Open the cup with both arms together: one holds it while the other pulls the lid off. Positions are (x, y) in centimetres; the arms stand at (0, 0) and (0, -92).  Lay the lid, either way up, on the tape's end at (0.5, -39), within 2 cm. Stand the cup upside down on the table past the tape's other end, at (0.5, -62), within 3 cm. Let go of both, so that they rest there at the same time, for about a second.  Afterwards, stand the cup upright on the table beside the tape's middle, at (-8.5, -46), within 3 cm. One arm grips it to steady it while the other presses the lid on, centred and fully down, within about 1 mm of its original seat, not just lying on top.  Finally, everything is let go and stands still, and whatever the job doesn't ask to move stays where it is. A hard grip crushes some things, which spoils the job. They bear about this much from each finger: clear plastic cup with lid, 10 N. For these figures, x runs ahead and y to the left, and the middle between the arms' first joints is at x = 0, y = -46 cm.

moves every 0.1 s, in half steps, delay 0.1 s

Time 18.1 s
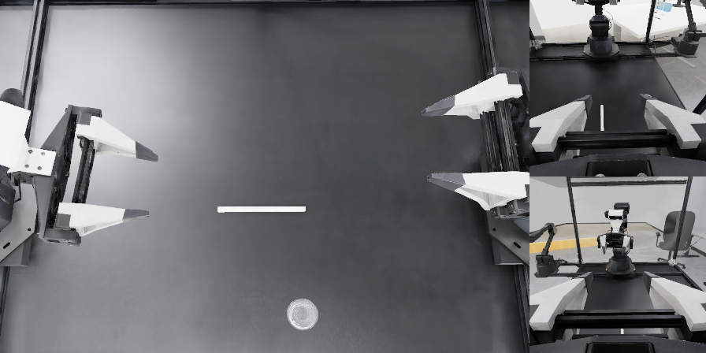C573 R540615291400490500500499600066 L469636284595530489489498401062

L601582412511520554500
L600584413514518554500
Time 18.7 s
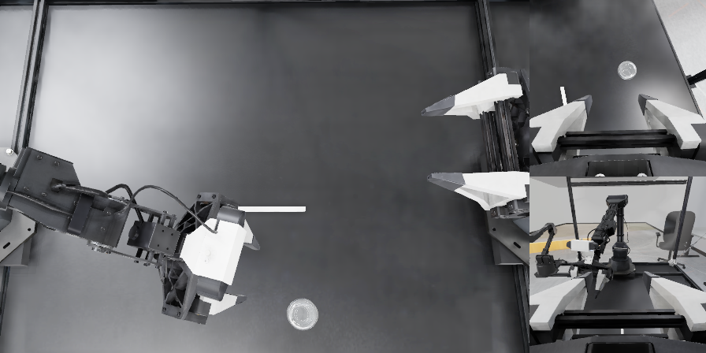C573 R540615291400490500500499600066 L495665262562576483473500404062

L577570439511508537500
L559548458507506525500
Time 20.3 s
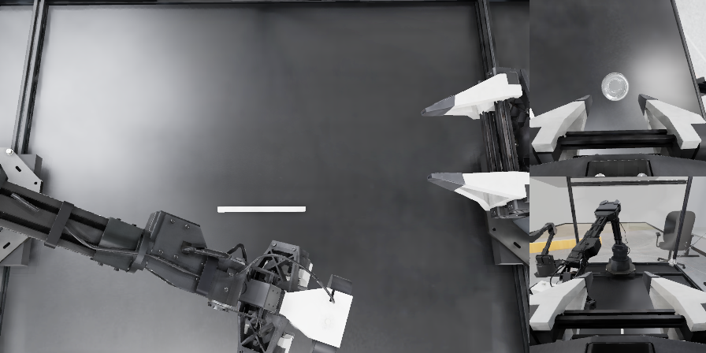C573 R540615291400490500500499600066 L509681251540590486468500405062

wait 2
L504510498
L508520499
L510538497
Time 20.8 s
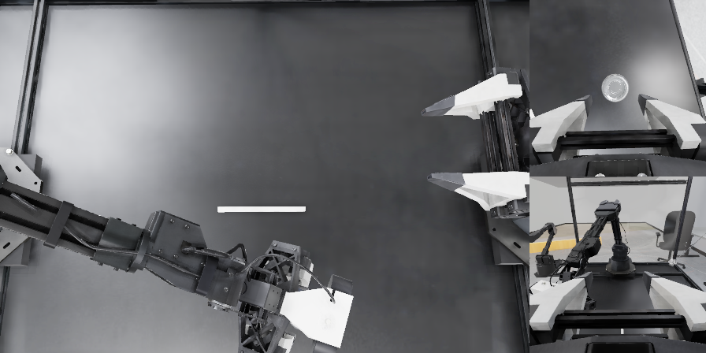C573 R540615291400490500500499600066 L509680251542590486469500405062

L510556497
L508566499501500506500
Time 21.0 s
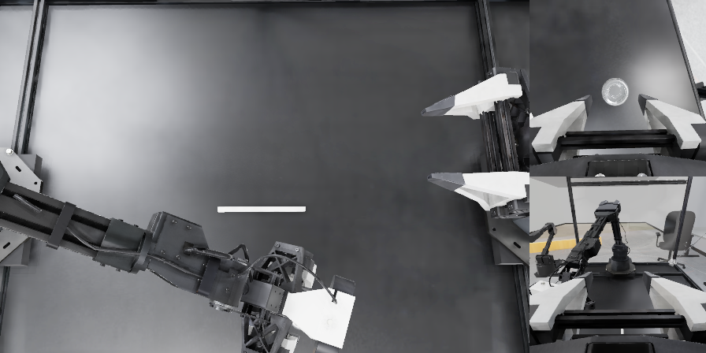C573 R540615291400490500500499600066 L511682251543589486469500405062

L510562497501500506500
L507552500
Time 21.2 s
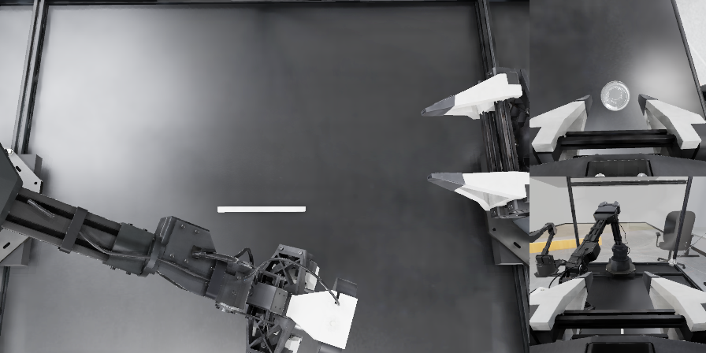C573 R540615291400490500500499600066 L512685250543589486469500405062

L506546499
L499538502503500507495
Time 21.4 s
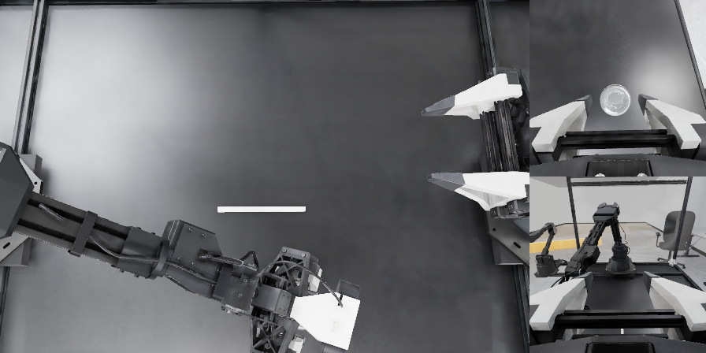C573 R540615291400490500500499600066 L513688250543589486469500405062

L496532502504500505495
L493528503501500506495
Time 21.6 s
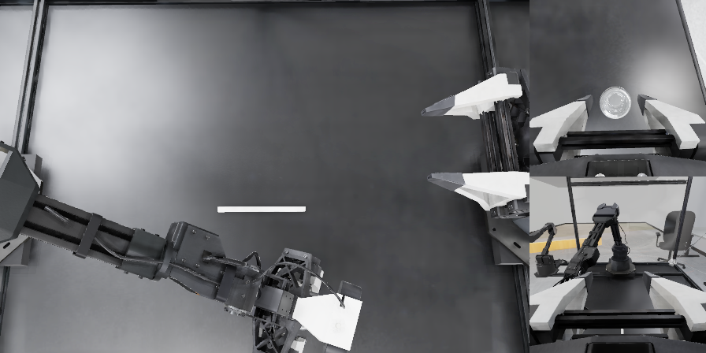C573 R540615291400490500500499600066 L514688250543589486469500405059

L493528503501500506495
L493526503501500506495
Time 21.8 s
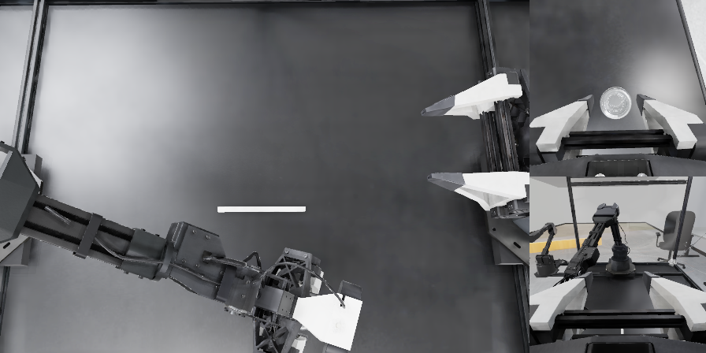C573 R540615291400490500500499600066 L514688250543589486469500405056

L493528503503502507495
L496518502502502504495
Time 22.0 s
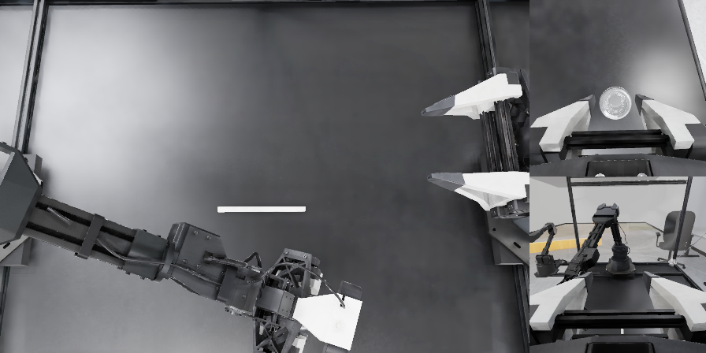C573 R540615291400490500500499600066 L513690250542590486469500405053

L496512502500500503495
L499506502502500501495
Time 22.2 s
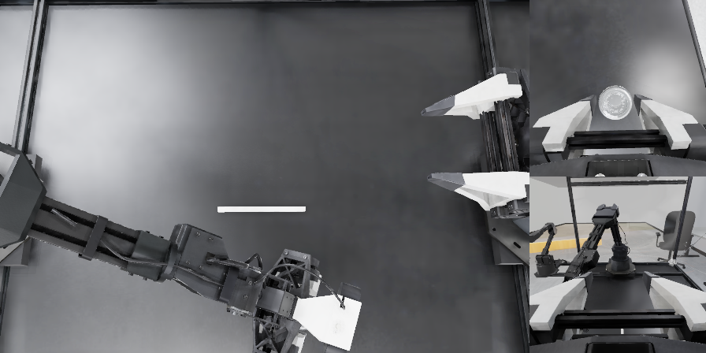C573 R540615291400490500500499600066 L513691250541590486468500405050

L499504502500500500495
L498502503
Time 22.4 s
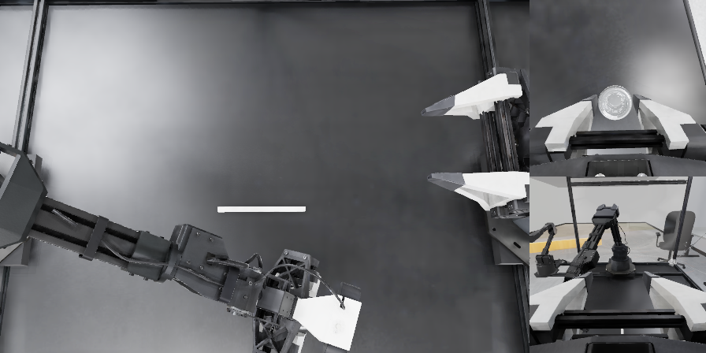C573 R540615291400490500500499600066 L513691250541590486468500405047

hold
L496504502
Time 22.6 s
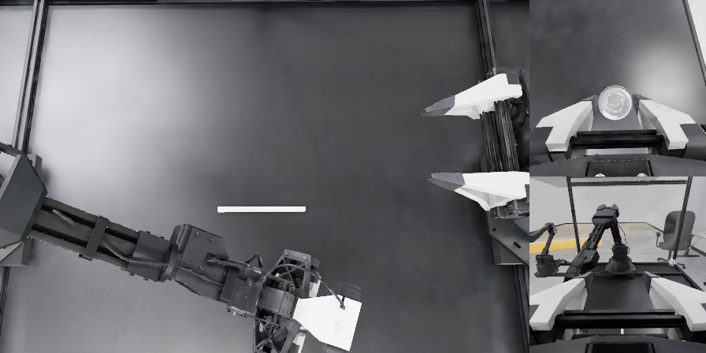C573 R540615291400490500500499600066 L513691250541590486468500405046

R500500500500500500495 L495484504497500493495
R500500500500500500495 L494460505494500484508
R500500500500500500495 L488430514490498469500
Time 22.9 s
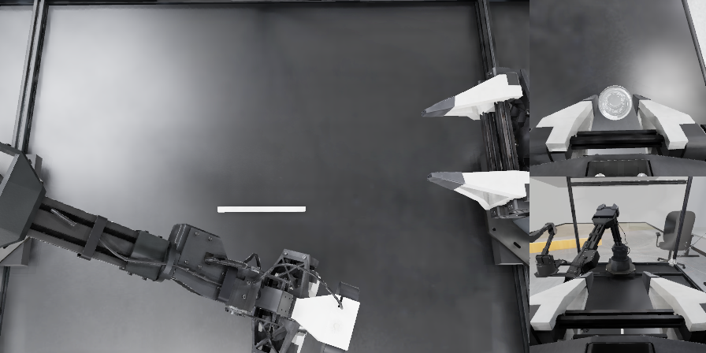C573 R540615291400490500500499600063 L513691250543589486468500405046

R500500500500500500495 L490400522486496454500
R497514500500500500495 L491386540481492440500
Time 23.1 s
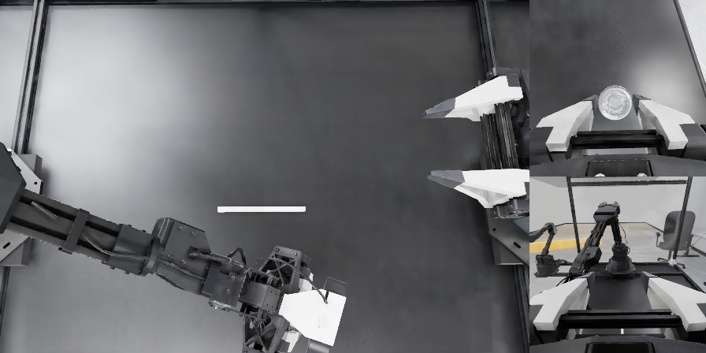C573 R540615291400490500500499600060 L511687250550585483468500405046

R493528503500500497495 L491390558478488433500
R488554504499502494495 L492402575480484430500
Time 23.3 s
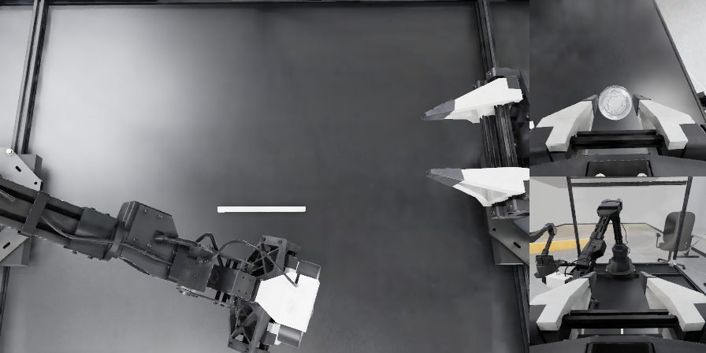C573 R540616291401490500500498600056 L510678253565573480470500405046

R484570506500502493495 L489414582482482429500
R478588507500502493495 L489426585483482430500
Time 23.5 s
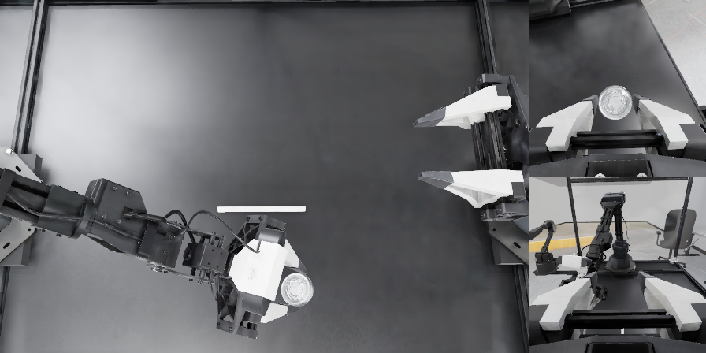C573 R538620291400491500500499600052 L510670260580557479475500403046

R474598506500500493500 L490432588486482429500
R470604508499502492500 L492442587488482430500
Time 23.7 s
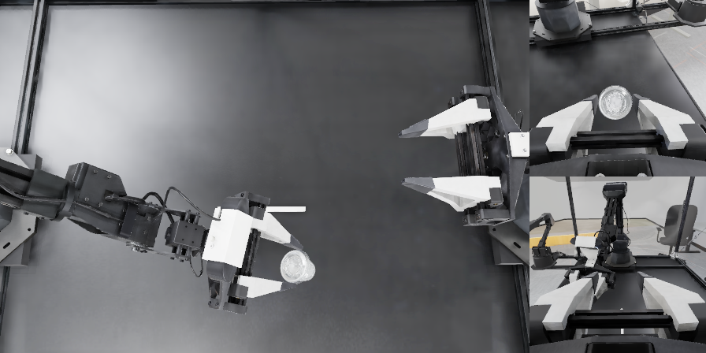C573 R536628291400494500500498600049 L509665267591538482480501402046

R467602509499502492500 L495446584489482429500
R465590508497502493500 L500460580490482430500
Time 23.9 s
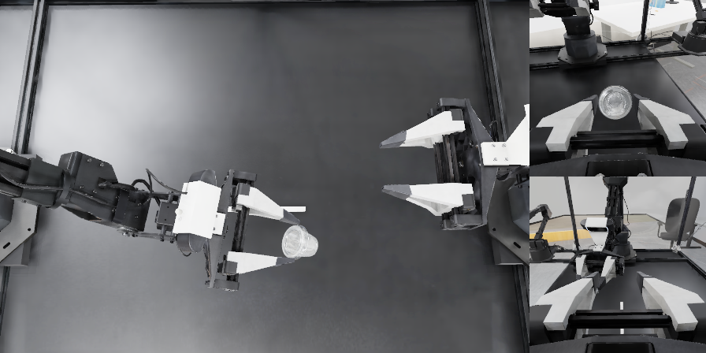C573 R532637292400496500500499600049 L509658275598516486485501401046

R467574509 L503470576491484433500
R471550507500502497500 L507482566494486439500
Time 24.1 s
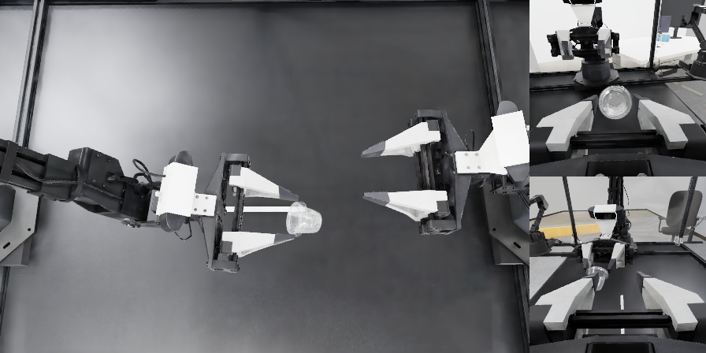C573 R528645292400499500500499600049 L510654281599494491491501400046

R471528507 L512484560496488443500
R479508505 L515490545497490456500
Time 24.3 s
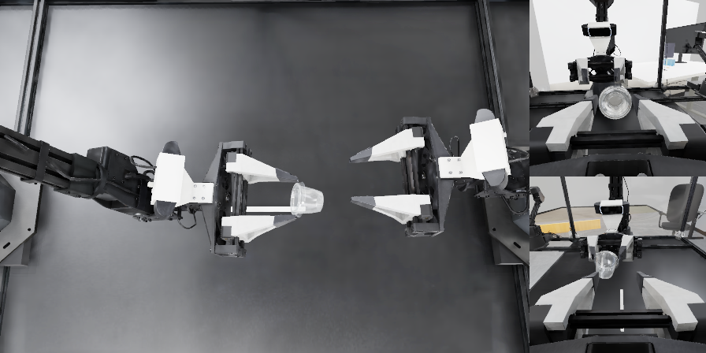C573 R526651292400501500500500600049 L510653287597475495495501400046

R490498503 L513492534498492464500
R498490503 L507498517498496482500
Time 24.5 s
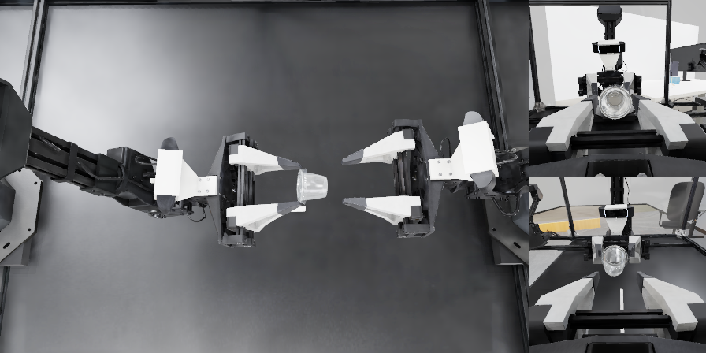C573 R524652292400502500500500600049 L512651290593463498498501400046

R500490503 L502500511499498492500
R500488503 L501502508
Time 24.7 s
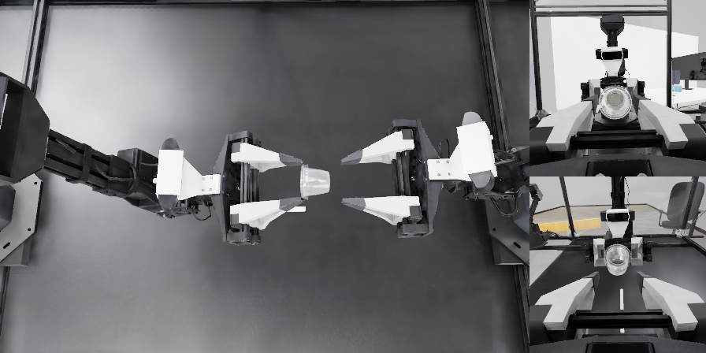C573 R524652292400502500500500600049 L512651291591457499499501400046

R500488503 L501502506
R500490503 L501500508
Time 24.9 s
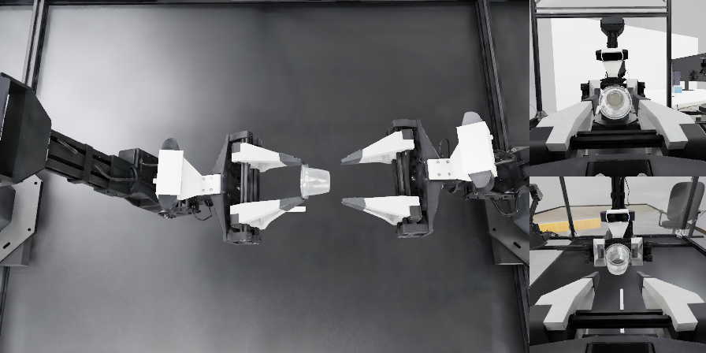C573 R524652292400501500500500600049 L512651291590457499499501400046

R500492503 L501502506
R500494503 L501504506
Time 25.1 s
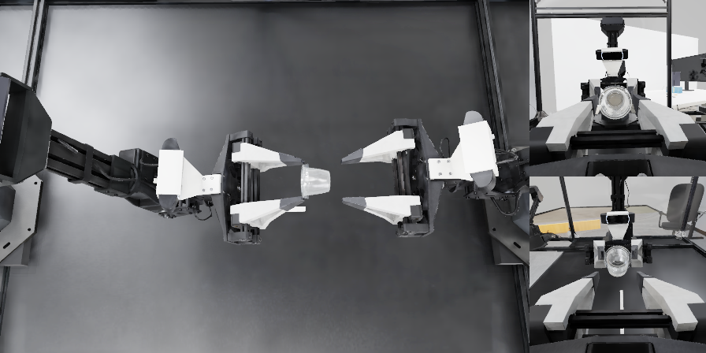C573 R524651293400501500500500600049 L512651291590457499499501400046

L499502504
hold
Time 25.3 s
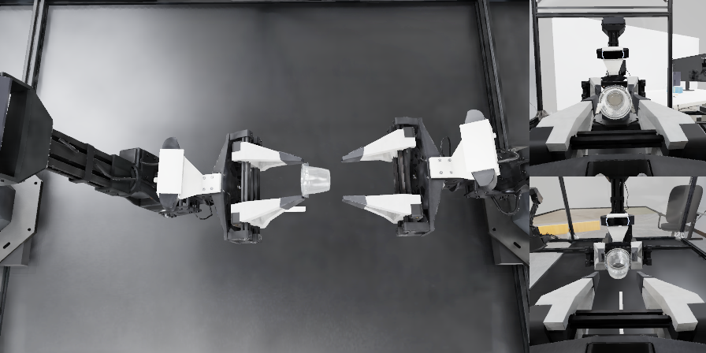C573 R524651293400500501501500600049 L512651292590457499499500400046

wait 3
R487504501
R474506502
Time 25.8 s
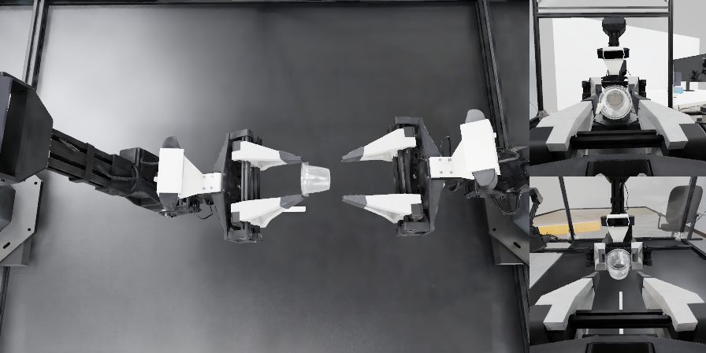C573 R524650293400500501501500600049 L512651292590457499499500400046

R467510501
R464510502
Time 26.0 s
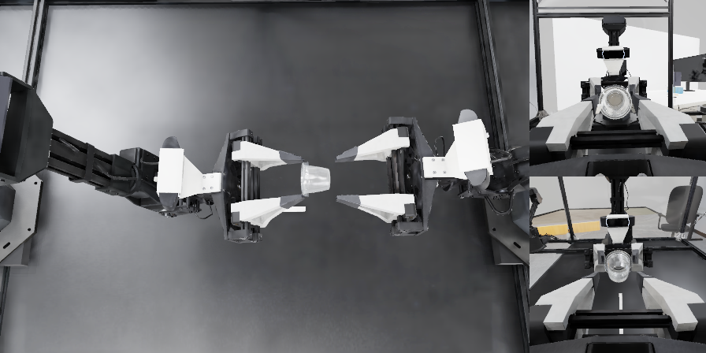C573 R521651293400500501501500600049 L512651292590457499499500400046

R470506501
R474504502
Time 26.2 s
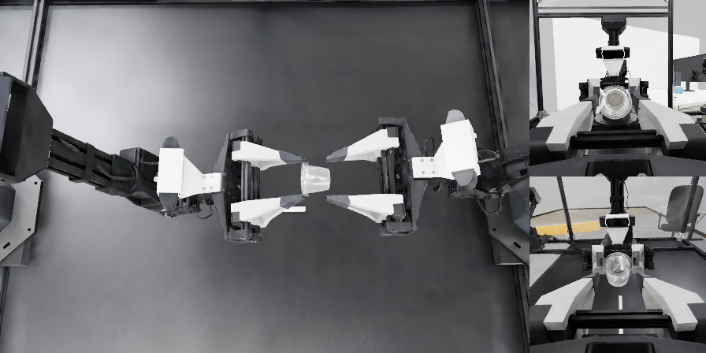C573 R518651293400500501501500600049 L512651292590457499499500400046

R486504500501500498495
R494506501500500497495
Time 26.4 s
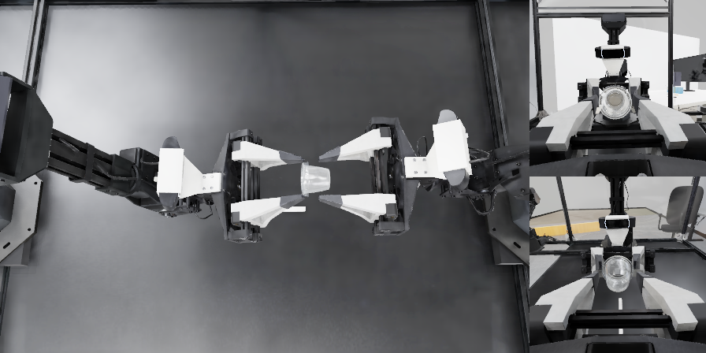C573 R516651293400499501501500600048 L512651292590457499499500400046

R497504500500500497495
R500504500501500498495
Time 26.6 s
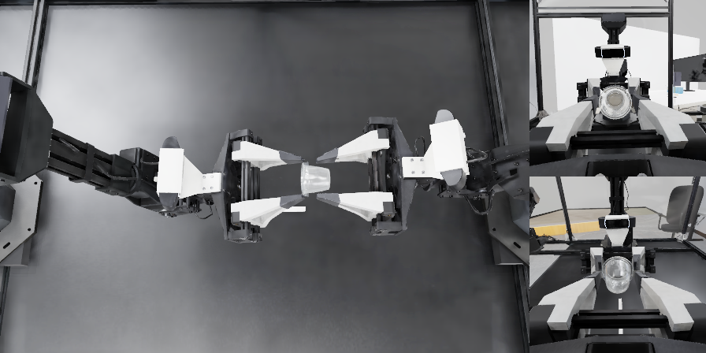C573 R516651293400500501501499600044 L512651292590457499499500400046

R501504498500500500495
R501502498500500500495
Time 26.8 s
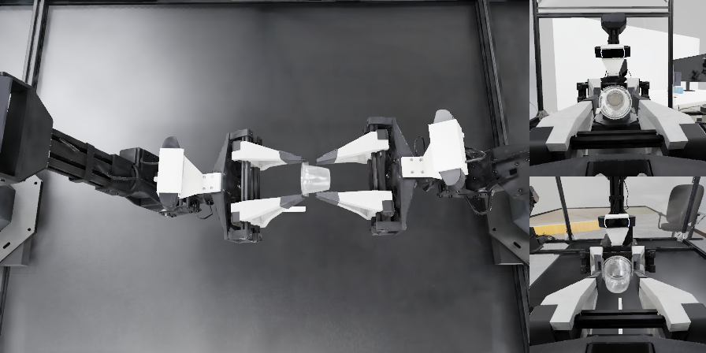C573 R516651293400500501501499600040 L512651292590457499499500400046

R501502498500500500495
R501504498501500498495
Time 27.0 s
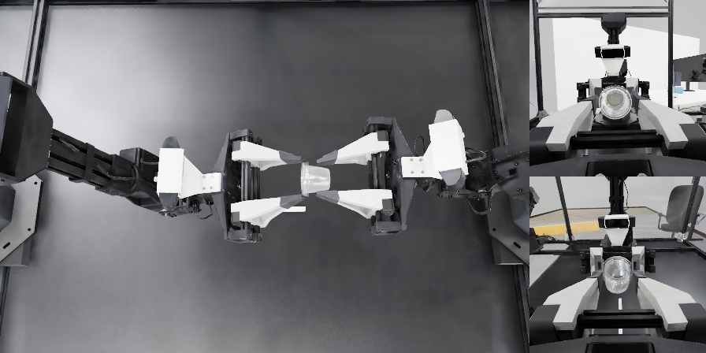C573 R516651293400500501501499600037 L512651292590457499499500400046

R501504498500500497495
R500502500498500499495
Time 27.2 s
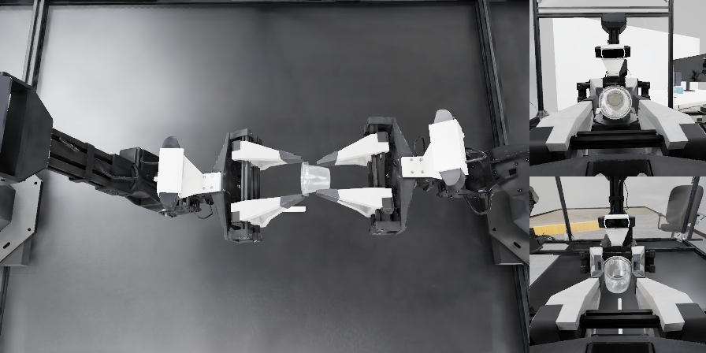C573 R516652294400500501501499600034 L512651292590457499499500400046

hold
hold
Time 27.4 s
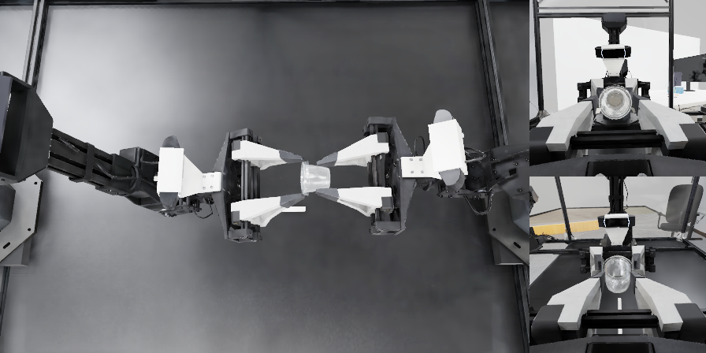C573 R516652294400500501501499600033 L512651292590457500500500400046

hold
R514502498500500500495 L486500500
R527500500500500500508 L474502499
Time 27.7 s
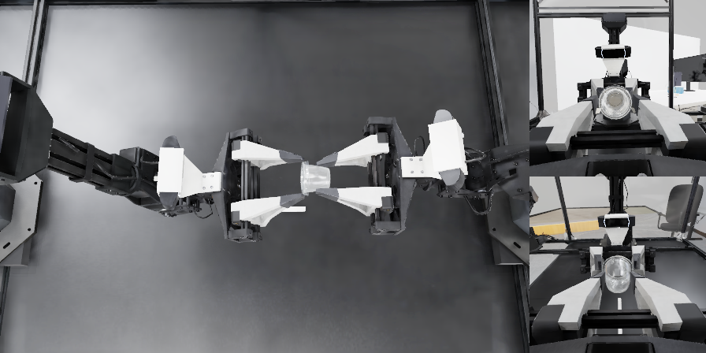C573 R516652294400500501501499600032 L512651292590457500500500400046

R541508497499500487500 L452504498501500508500
R548512497500500476500 L437502500501500516500
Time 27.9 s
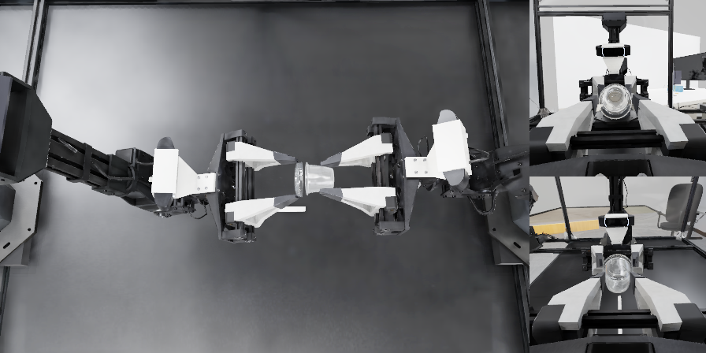C573 R518652294400501501501499600032 L509653292591459500500500400046

R544528499499500456500 L438512501501500537500
R540538499498500440500 L448524501501500554500
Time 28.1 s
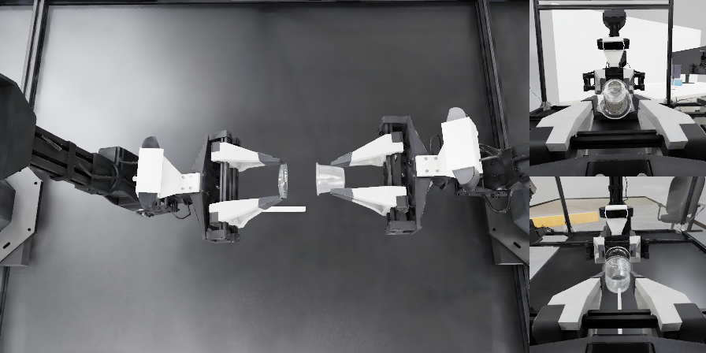C573 R521653294401510502501499600032 L504654293594465499500500400046

R534544500499500431500 L457534502500500566500
R527538500498500430500 L459542503500500570500
